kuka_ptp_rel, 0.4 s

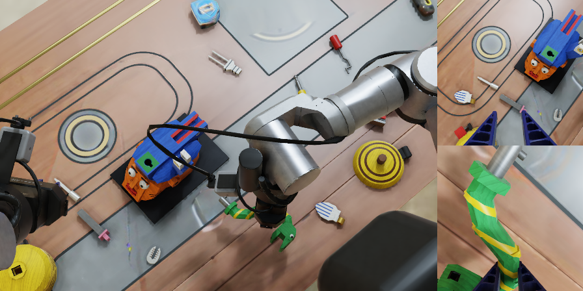R joints -88 -50 67 -112 -94 89 -50, 297 -75 58, -4 7 -100, 67 -74 -8, 18. L joints -97 73 -50 -68 108 88 112, 511 222 301, 36 -45 -82, -76 -65 3, 26. Camera 142 183 1201, 26 -21 -94, -63 -78 0

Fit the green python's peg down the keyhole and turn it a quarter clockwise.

R: PTP_REL {A1 1.15, A2 -6.52, A3 -2.77, A4 2.48, A5 -1.01, A6 -1.42, A7 -2.91}
R: GRIP(0.0)
L: PTP_REL {A1 2.41, A2 3.81, A3 0.20, A4 -13.88, A5 -0.88, A6 -7.61, A7 -15.97}
L: GRIP(30.2)
